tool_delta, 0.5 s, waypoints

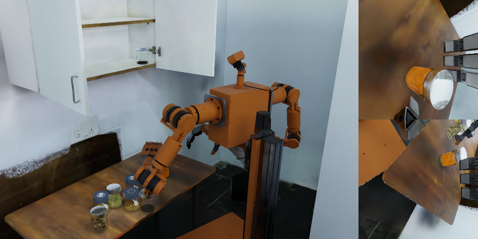R 188 964 2043, 0 98 -18, 62 -14 -78, 114, tips -129 -30 147, -223 -160 112, -204 -195 107, -176 -221 95. L -120 1031 1945, 13 99 -3, -64 11 76, 89, tips -130 48 138, -183 150 120, -157 179 123, -127 200 112. Base. Head 28 33. Camera 1128, 0 34 94, 100 0 0

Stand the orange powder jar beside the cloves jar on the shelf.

R500500500500500500500t500500500i501501501m499499500r501500501 L503503529500500500499t500500500i499500499m499501500r499501500 B500500500 E499500
